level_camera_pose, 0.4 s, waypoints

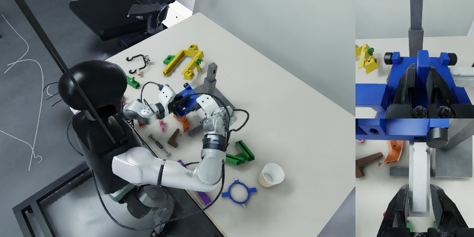R 115 696 424, -15 86 50, 82 -17 54, 26. L 35 666 505, 83 10 55, 55 0 -83, 12. Camera 824, 0 85 52, 100 0 0
R529674356485586550582483554026 L509666376583510555555500417012

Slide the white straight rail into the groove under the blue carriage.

R528674357485585550582483554000 L509666376583510555555500417000
